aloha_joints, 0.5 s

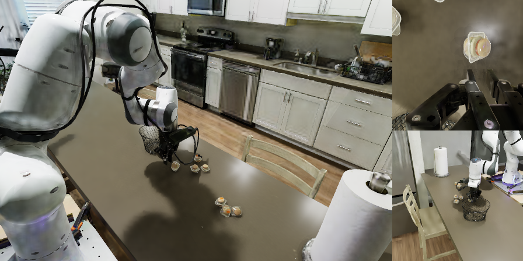R joints 3 30 17 -123 -18 151 -61, 521 201 28, -1 -1 -100, -100 -10 1, 22. Camera -17 -489 663, 63 61 -48, 71 -70 4
[0.045, 0.524, 0.302, -2.152, -0.321, 2.634, -1.059, 0.25]

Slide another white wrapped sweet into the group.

[0.058, 0.552, 0.289, -2.130, -0.322, 2.649, -1.059, 0.25]
